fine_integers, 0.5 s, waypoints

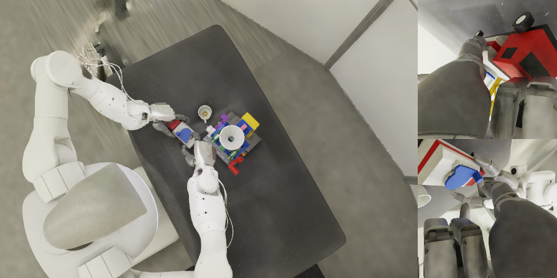R 393 108 146, -25 60 -76, -92 -39 0, 32, tips -49 -77 196, -46 -116 195, -23 -77 97, -4 -81 91, 15 -88 82. L 387 195 68, 15 -55 -82, 96 28 -1, 66, tips -52 61 200, -52 141 199, -21 75 100, -1 76 94, 18 83 84. Camera 385 -87 1322, 8 14 -99, 87 -50 0
39302,10790,14568,-21974,14561,8057,3205,-4912,-7714,19590,-4558,-11576,19517,-2312,-7744,9671,-356,-8051,9076,1549,-8769,8196,38722,19515,6788,15631,20965,-5018,6577,-5196,6137,20027,-5189,14130,19924,-2059,7542,10046,-103,7610,9421,1817,8282,8445

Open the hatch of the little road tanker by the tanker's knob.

39325,10790,14568,-21976,14575,8063,3072,-4944,-7646,19613,-4541,-11529,19504,-2312,-7745,9670,-355,-8050,9077,1548,-8770,8195,38920,18014,6959,15910,20733,-5037,2306,-5197,6132,20027,-5181,14111,19925,-2058,7541,10048,-101,7606,9426,1816,8282,8445
